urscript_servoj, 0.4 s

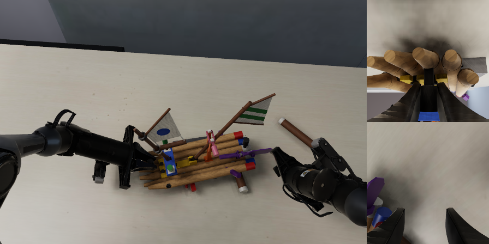R joints 13 88 -29 24 10 31, 297 -251 71, 48 8 -87, -63 -65 -41, 40. L joints -13 107 -47 -80 55 -42, 301 89 57, 10 -79 -60, 99 13 1, 16. Camera -8 -31 734, 55 6 -83, 10 -99 0
servoj([0.2230, 1.5384, -0.5075, 0.4113, 0.1704, 0.5467]) # right
rq_move(150) # right
servoj([-0.2234, 1.8597, -0.8240, -1.4048, 0.9685, -0.7342]) # left
rq_move(214) # left

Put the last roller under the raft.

servoj([-0.0246, 1.6792, -0.7577, 0.4201, 0.4511, 0.9513]) # right
rq_move(148) # right
rq_move(255) # left
